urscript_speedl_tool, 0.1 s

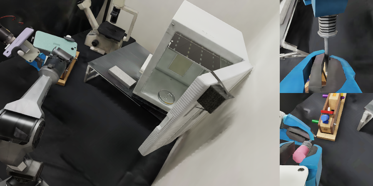R -175 649 697, -18 72 67, 98 7 19, 40. L -200 720 753, 83 55 -3, -39 55 -74, 5. Camera 867, 26 66 71, 93 -37 0

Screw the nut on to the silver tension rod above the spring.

speedl(in_tool([0.000, 0.000, 0.000, 0.00, 0.01, -1.96]), a=5) # right
rq_move(184) # right
speedl(in_tool([-0.004, -0.008, -0.007, 0.00, 0.00, 0.00]), a=5) # left
rq_move(255) # left
